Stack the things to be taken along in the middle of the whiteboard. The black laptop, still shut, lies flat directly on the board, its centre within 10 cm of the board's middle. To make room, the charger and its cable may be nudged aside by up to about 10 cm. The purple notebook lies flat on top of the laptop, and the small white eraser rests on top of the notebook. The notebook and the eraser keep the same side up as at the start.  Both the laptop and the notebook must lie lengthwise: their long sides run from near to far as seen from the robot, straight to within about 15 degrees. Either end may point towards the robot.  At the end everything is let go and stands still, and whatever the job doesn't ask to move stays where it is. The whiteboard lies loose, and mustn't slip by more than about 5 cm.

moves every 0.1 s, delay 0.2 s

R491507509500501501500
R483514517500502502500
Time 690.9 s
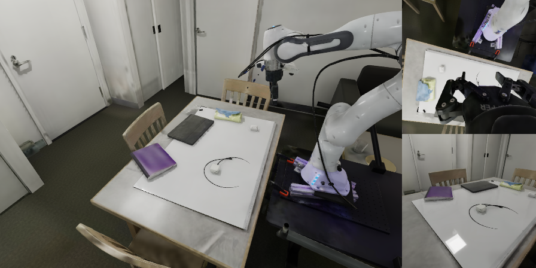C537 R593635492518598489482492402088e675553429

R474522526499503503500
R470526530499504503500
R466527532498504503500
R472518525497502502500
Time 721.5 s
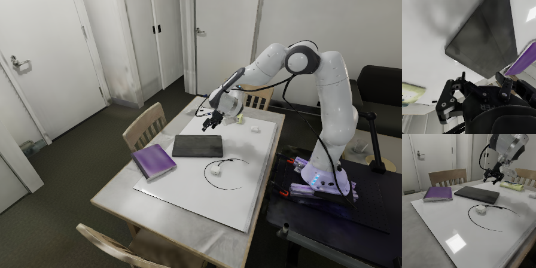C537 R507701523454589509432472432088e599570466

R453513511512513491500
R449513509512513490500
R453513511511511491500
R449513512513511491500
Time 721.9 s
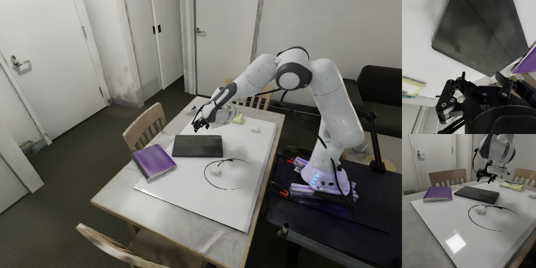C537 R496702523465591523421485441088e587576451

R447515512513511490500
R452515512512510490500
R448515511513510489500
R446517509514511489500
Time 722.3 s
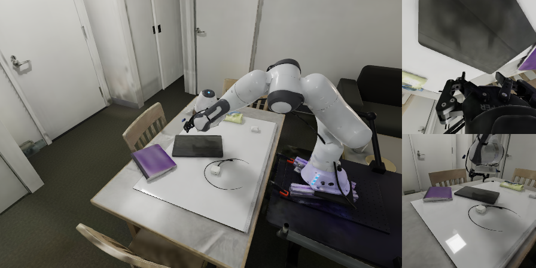C537 R485701523477591535413497451088e577588436

R450517509513509490500
R448521507513510489500
R449524506513510488500
R458525506511507489500
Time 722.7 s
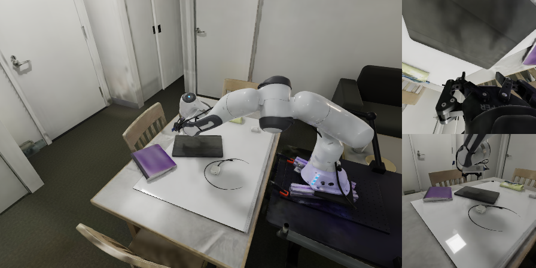C537 R472700524492588547407511464088e569606431

R466527505508504492500
R475537505504500495500
R480543504502499496500
R486547503500498497500
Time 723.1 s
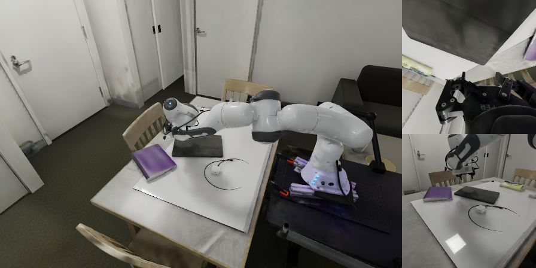C537 R463702525503583556406521474088e566620436

R490546502499498497500
R493543500499497498500
R497539498498497498500
R501534497498497498500e501514513
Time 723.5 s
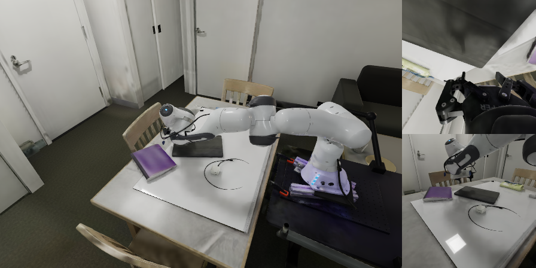C537 R460709526505582557406522476088e566629441

R502530496498497498500e501508509
R500526496497497499500
R502522495495498500500
R504519495495498500500
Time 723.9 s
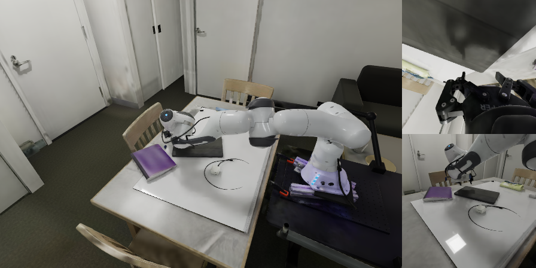C537 R461713527506580559406525476088e566631443

R508518494495498500500
R509518493495498499500
R508518491495498499500
R506517490495497498500
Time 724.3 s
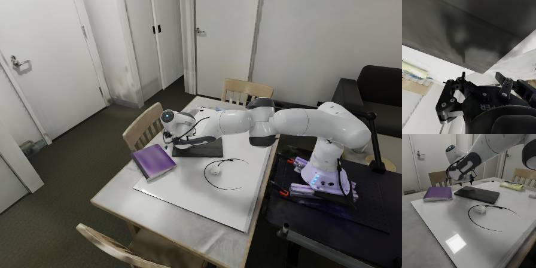C537 R462714528505580559406523476088e566631442

R504517490495497498500
R504517490495497498500
R503517491495497498500
R503517491495497498500
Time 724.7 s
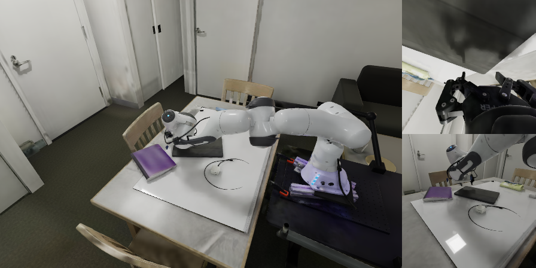C537 R463714528505580559406523476088e565630441

R502517491495497498500
R502517491495497498500
R503517491495497498500
R503517491495497498500
R503517491495497498500
R502517491495497498500
R502517491495497498500
R502515494496496499500
R501512496497497499500
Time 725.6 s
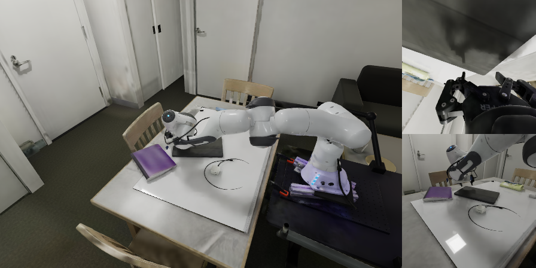C537 R463715526505581558406523476088e565629441

R502511497497497499500
R502510496497497498500
R501510495497497498500
R501510495497497498500
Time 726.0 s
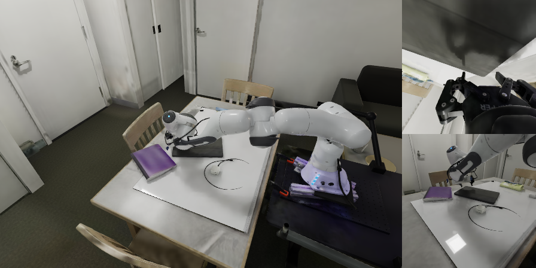C537 R463716527505581558406523476088e565630441

R501510495497497498500
R501510495497497498500
R501510495497497498500
R501508497497497498500
R501505499498498499500
R500502501
R500501502
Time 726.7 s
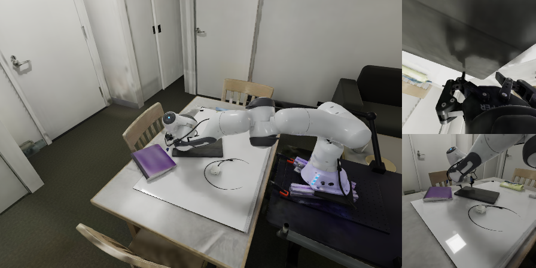C537 R464718525505582557406524474088e565630441

R500500502
R500501502
R499501502
R499501502
R499501502
R499501502
R499501502
R499501502
R499500502
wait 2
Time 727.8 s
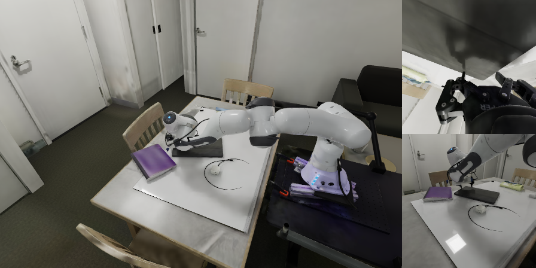C537 R464718525505583556407524473088e565629441

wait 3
R505501501
R510501503
R516501507500501498500
R521501509500502497500
R523499510500504497500
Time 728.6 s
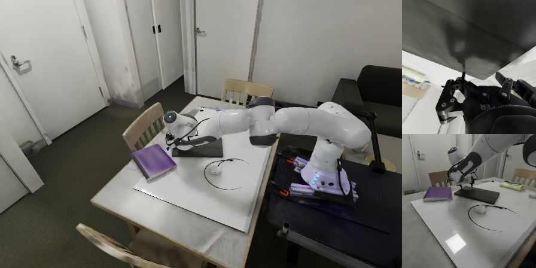C537 R464719526504583556407523473088e565629441

R524498510500505496500
R529498514500507494500
R533498518500509493500
R536498520500510493500
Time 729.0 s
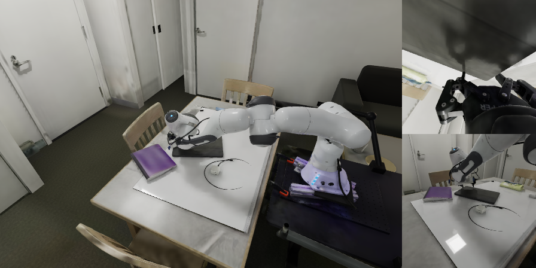C537 R467719528505583555407524473088e565628441

R538498522500511494500
R539498522501511495500
R540498522501512495500
R541499520501512496500
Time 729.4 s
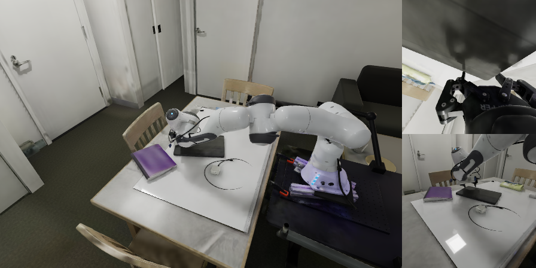C537 R471719532510583554406526477088e566627442

R541499520501513496500
R542499519501513497500
R542499519501513497500
R543499518501513497500
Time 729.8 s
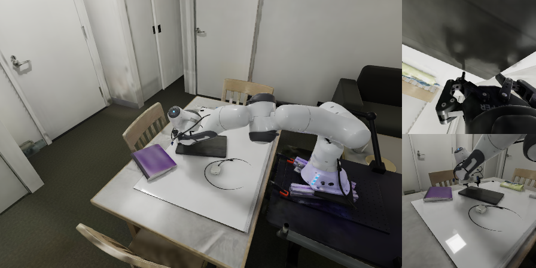C537 R476719536513583553405526482088e566625443

R543499517501514497500
R543499516501514497500
R543499515501514497500
R544499514501514497500
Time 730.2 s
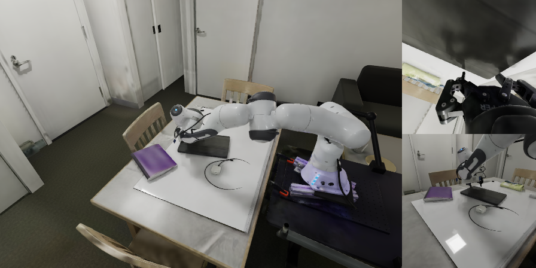C537 R482719540517583553404527488088e566624443

R544499514500514497500e501488496
R545499513500514497500e501487495
R546499513500514497500
R546499512500513497500
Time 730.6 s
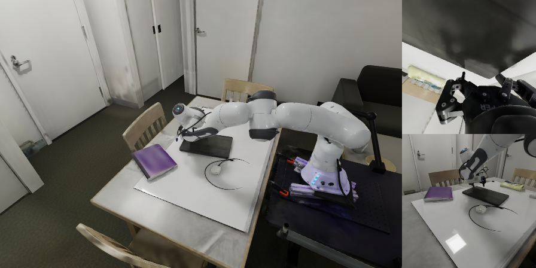C537 R488719543520583552404527495088e566622443

R545498511500513497500
R546499510501513497500
R546499509501513498500
R546499508501513498500
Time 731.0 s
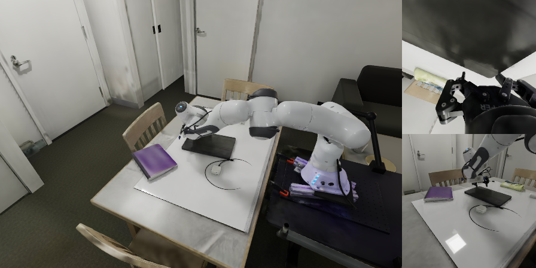C537 R494719546524583550404527501088e566620444

R547498508501514497500
R547498507501514497500
R547498506501514497500
R532496505501512497500
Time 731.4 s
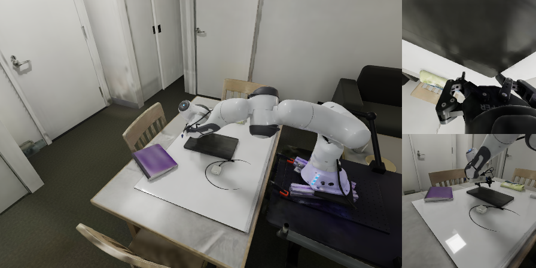C537 R500719549527583548404527506088e566619444

R516494504500510497500
R509485503500509498500
R506477504500508498500
R504464505501507499500
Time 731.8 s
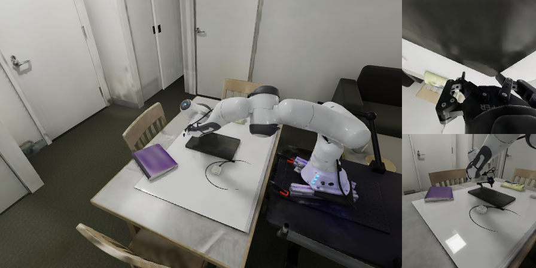C537 R503718550530583547405528510088e566617444

R503454504501506499500
R502461503501505500500
R502472501501504500500
R503484499501503499500
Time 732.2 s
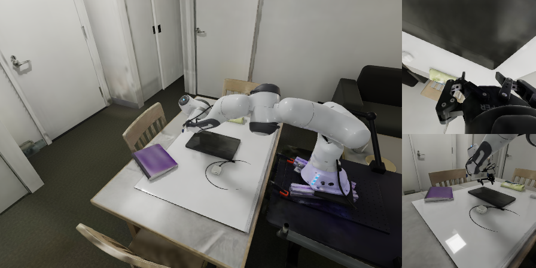C537 R503710551532583545405528514088e567615445

R505491500502502498500
R506494500502502498500
R505494501502502498500
R505494501502502498500
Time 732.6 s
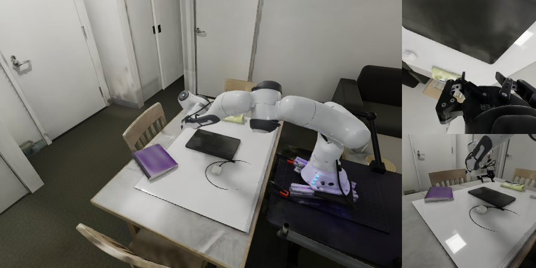C537 R503707551531584545405528514088e567613445

R505494501502502498500
R505494501502502498500
R505494501502502498500
R504494501502502499500
R503496501
R502498501
R502500501
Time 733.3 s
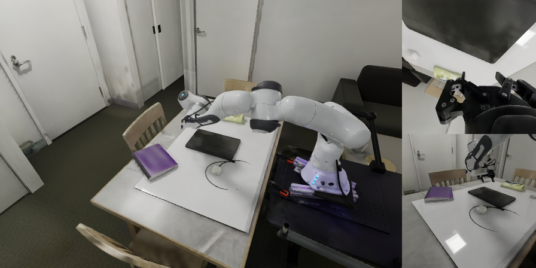C537 R504706551533583545406529515088e567613444

R502501501
R502501501
R502501501
R502501501
R502501501
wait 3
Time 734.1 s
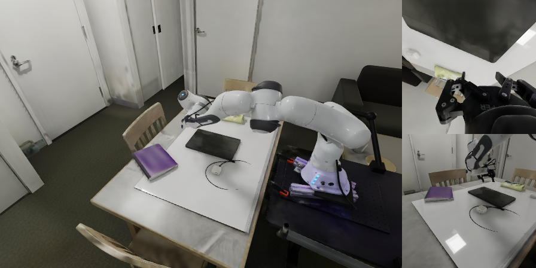C537 R504705551533583545406530515088e567613444

hold
hold
hold
hold
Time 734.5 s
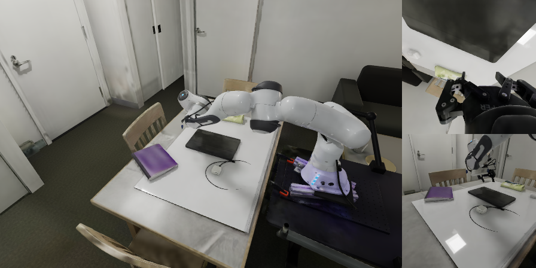C537 R505705551534582545406529516088e567613444

hold
R498500500
R498500500
R490500489500494500500
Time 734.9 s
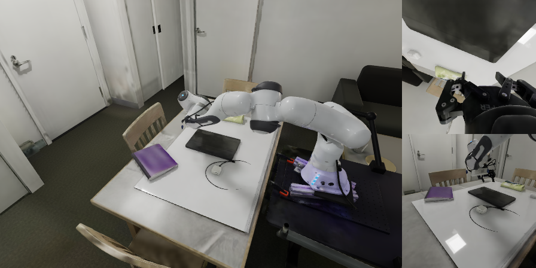C537 R505705551534582546406529517088e567613443

R482500478499488501500
R474500468499482501490
R472499461498478500490
R478497464497480499493
R480494463496479499494
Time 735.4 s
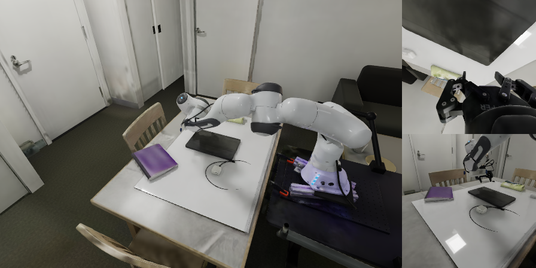C537 R497706544527582551404528506078e567613438

R479493463495478499494
R482493467495480499494
R481495463495479499494
R479495461495478499494
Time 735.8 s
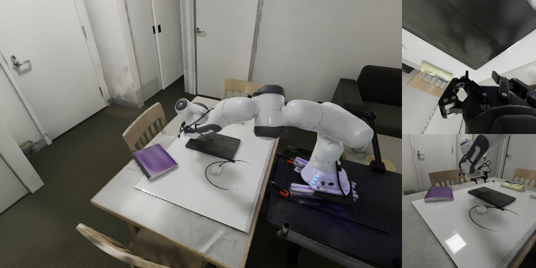C537 R490706534517582555405528488072e568611431

R481496463495479499500
R479496461495479499495
R478496459495477499495
R480496463496479499500
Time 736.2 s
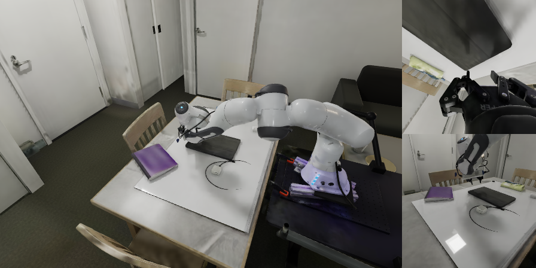C537 R482705525507583556408528471064e569608426

R479495461496478499494
R478495459496477499494e509474500
R480495463496479499500e508475503
R479494461496478499494
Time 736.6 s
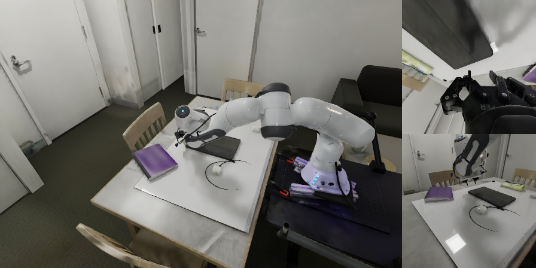C537 R476705516498583556414527457057e570605423

R477493459495477499494
R479493462496479499500
R478493460496478499495
R477493459496477499495
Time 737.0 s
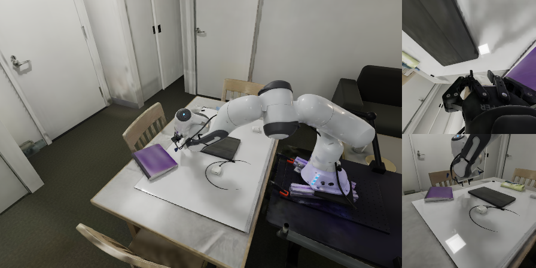C537 R468705506488584553423526441048e571602422

R479494463497479499500
R477493462497478499494
R475493462497477499494
R477493465497478499500
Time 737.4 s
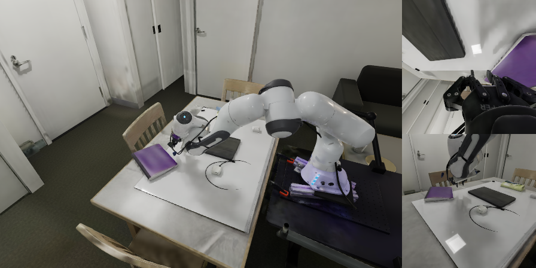C537 R461705494477584549437525427041e572600421

R474492464497478499494
R471490463497477500494
R471490467497478500500
R469489465498477500495
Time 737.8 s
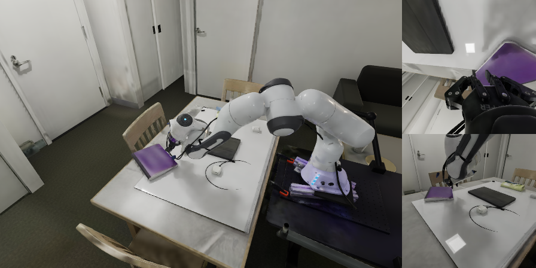C537 R455706483470585542451524416031e572599422

R468489464498476500495
R470489467498478501500
R469489465498478501494
R467488464499477501494
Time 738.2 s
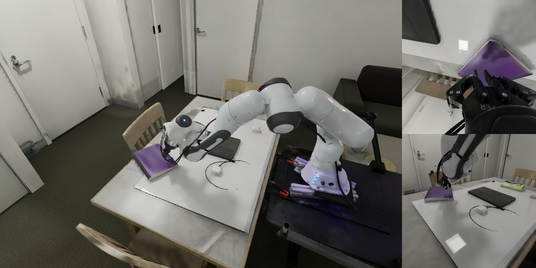C537 R448705474463586535466523409026e572599425

R469488467499479501500
R467488466499478502494
R466489465499477502494
R468491469499478502500
